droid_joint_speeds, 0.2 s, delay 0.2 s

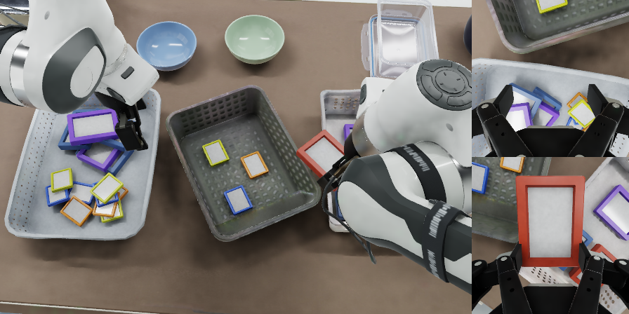R joints 14 -19 17 -148 12 143 -21, 400 -152 120, 19 15 -97, 69 -72 3, 66. L joints -20 -9 -4 -134 -10 128 64, 460 212 126, 1 -13 -99, -98 -20 2, 87. Camera 11 -2 858, 48 4 -88, 8 -100 -1

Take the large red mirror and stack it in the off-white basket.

[-0.18, -0.15, 0.08, -0.13, -0.08, -0.03, 0.41, 0.42, 0.10, 0.04, 0.09, 0.00, 0.06, 0.02, 0.03, 0.00]
